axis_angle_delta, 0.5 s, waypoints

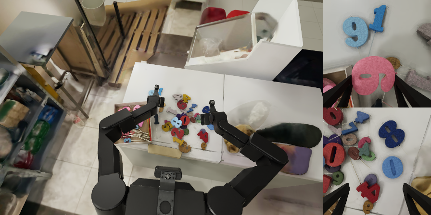R 476 -243 131, 33 5 -94, 16 -99 0, 85. L 606 96 69, 45 -2 -89, -4 -100 0, 66. Camera 6 22 1140, 46 3 -89, 8 -100 1

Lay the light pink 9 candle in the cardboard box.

right position: 0.0 0.0 0.0; rotation: 0.36 -0.88 -0.32 0.1; gripper: 8.6
left position: -11.1 14.2 2.7; rotation: -0.15 0.74 0.65 0.3; gripper: 5.9
